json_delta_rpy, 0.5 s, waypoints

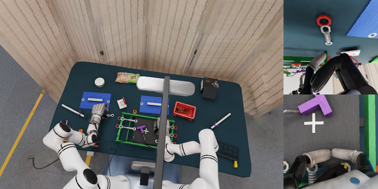R 372 -48 57, -6 38 -92, 99 -7 -10, 0, tips 15 98 106, 5 108 145, -8 77 94, -25 82 78, -43 75 77. L 447 285 55, 18 -65 -74, 97 22 4, 23, tips 18 96 115, 44 117 141, 34 76 79, 51 74 70, 61 80 51. Camera 14 26 1205, 46 3 -89, 10 -99 2

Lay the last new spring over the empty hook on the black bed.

{"right": {"position": {"x": -1.9, "y": -0.2, "z": -2.0}, "rotation": {"roll": -0.1, "pitch": 0.5, "yaw": 0.1}, "thumb": {"thumb_x": 0.0, "thumb_y": 0.0, "thumb_z": 0.4}, "index": {"index_x": 0.0, "index_y": -0.5, "index_z": -0.3}}, "left": {"position": {"x": -8.7, "y": 7.2, "z": -10.0}, "rotation": {"roll": -2.9, "pitch": 1.6, "yaw": 4.8}, "grip": 0.29, "thumb": {"thumb_x": -0.2, "thumb_y": 0.2, "thumb_z": -0.6}, "index": {"index_x": -0.1, "index_y": -0.8, "index_z": -0.2}}}
